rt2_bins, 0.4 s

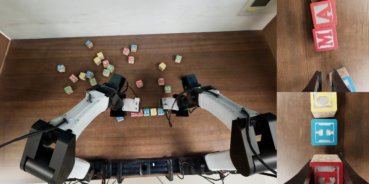R 258 -136 41, -1 42 -91, 100 2 -1, 30. L 257 86 61, -1 -27 -96, -100 5 0, 15. Camera 70 25 794, 36 -1 -93, -4 -100 0

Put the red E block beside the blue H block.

0 125 133 115 128 127 128 210 128 128 128 128 128 128 219
